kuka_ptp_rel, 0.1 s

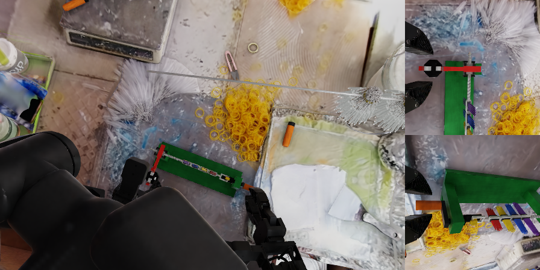R joints 14 -42 36 -95 54 -16 9, 248 -77 73, 40 68 -61, 65 25 71, 29. L joints 49 39 -39 -135 48 5 69, 79 163 145, 40 15 -91, 35 -94 1, 41. Camera 144 18 1229, 12 11 -99, 67 -74 0

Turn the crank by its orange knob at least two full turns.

R: PTP_REL {A1 -1.21, A2 1.22, A3 0.61, A4 1.61, A5 0.25, A6 -0.23, A7 0.09}
R: GRIP(29.7)
L: GRIP(42.0)
